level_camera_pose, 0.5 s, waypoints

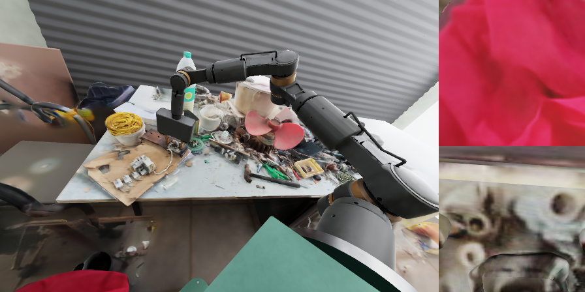R -108 443 508, -6 99 10, 97 8 -22, 57. L -532 855 -80, -39 81 43, 72 -3 69, 72. Base. Head -42 45. Camera 511, 13 63 77, 98 -21 0
R473611377494599510597508478057 L367714230461581543572497569072 B500500500 E500500

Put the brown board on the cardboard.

R473612377495599510598507480016 E501500
